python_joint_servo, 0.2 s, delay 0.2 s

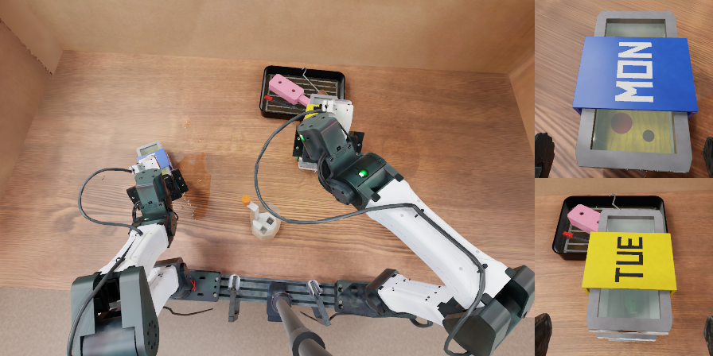R joints 42 78 70 -39 34 31, 329 -79 263, 79 -5 -61, -6 -100 0, 91. L joints 13 66 11 15 -13 -10, 270 349 60, 68 38 -63, 48 -88 0, 94. Camera -19 39 858, 37 1 -93, 6 -100 1
right.servo_j([0.741, 1.365, 1.218, -0.688, 0.590, 0.540])
right.gripper.move(0.091)
left.servo_j([0.223, 1.144, 0.192, 0.263, -0.221, -0.170])
left.gripper.move(0.094)

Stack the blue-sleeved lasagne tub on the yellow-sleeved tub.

right.gripper.move(0.092)
left.servo_j([0.236, 1.269, 0.185, 0.373, -0.187, -0.147])
left.gripper.move(0.095)
